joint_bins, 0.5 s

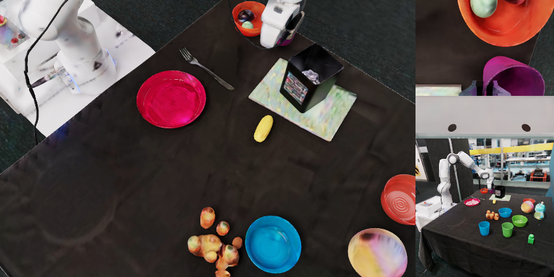R joints 29 12 13 -122 3 139 74, 427 396 68, -2 12 -99, -17 98 12, 4. Camera 749 -270 775, -31 34 -89, 74 67 0

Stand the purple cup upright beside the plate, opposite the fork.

127 115 128 134 131 110 127 0
